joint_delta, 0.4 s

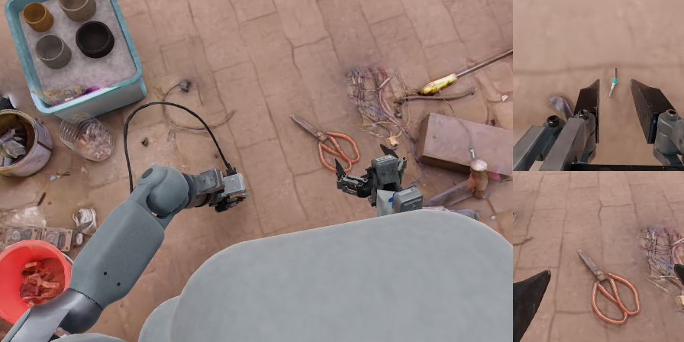R joints -114 73 28 123 12 -15 3, 306 -220 232, 81 10 -58, 13 -99 1, 101. L joints 58 -59 15 -85 17 20 47, 296 38 36, 4 -51 -86, -100 -8 0, 26. Camera 98 35 1189, 21 -4 -98, -17 -98 0

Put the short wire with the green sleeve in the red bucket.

L498485506523505490490499
